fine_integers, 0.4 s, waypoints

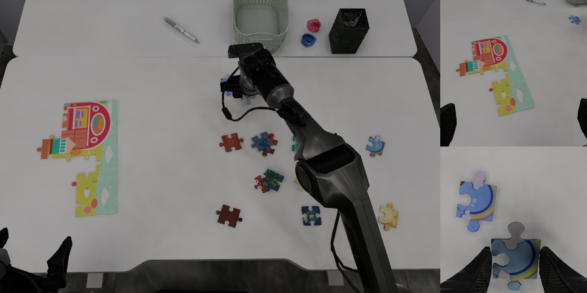R 540 -70 57, 38 1 -93, 13 -99 4, 38. L 101 297 246, 84 -7 -53, -9 -100 -2, 100. Camera -5 0 863, 42 0 -91, 3 -100 2
53999,-6979,5727,30591,2204,6006,3836,10140,29673,24569,27211,-1329,15077,9960

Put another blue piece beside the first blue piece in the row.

58575,-8637,1924,30351,411,7948,3356,10144,29661,24576,27205,-1327,15074,9960
